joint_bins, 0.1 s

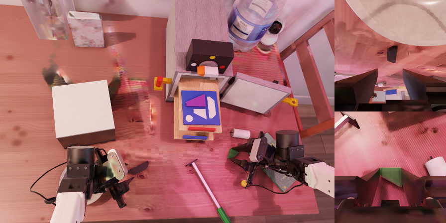R joints 7 103 45 -2 -35 -47, 345 -156 15, 31 63 -71, 89 -45 0, 35. L joints -1 87 41 -21 39 56, 292 190 57, 27 -63 -73, 91 42 -3, 40. Camera 147 201 847, 38 -16 -91, -6 -99 15

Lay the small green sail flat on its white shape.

128 125 130 123 128 128 77 128 128 128 128 128 128 118
